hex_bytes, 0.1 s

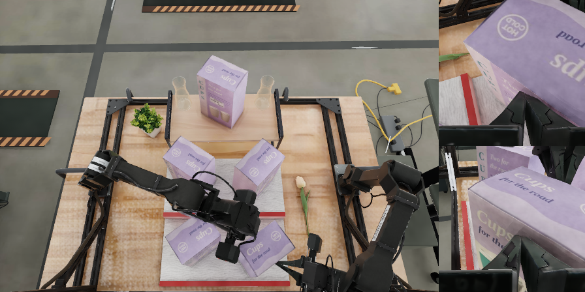R 155 799 23, -87 40 30, 29 -8 95, 0. L 85 798 102, 65 73 -22, -32 0 -95, 0. Camera 1023, -1 91 42, 100 1 0

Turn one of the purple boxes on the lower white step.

8077D580B7F0816800FFF8167FF8107E6829812FFF
